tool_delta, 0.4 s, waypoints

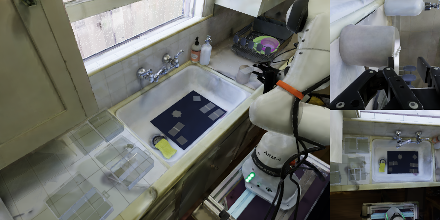R 539 746 1048, -49 28 83, -14 -96 24, 40. Camera 868, 0 73 69, 100 0 0

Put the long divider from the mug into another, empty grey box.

R491495509500497500501
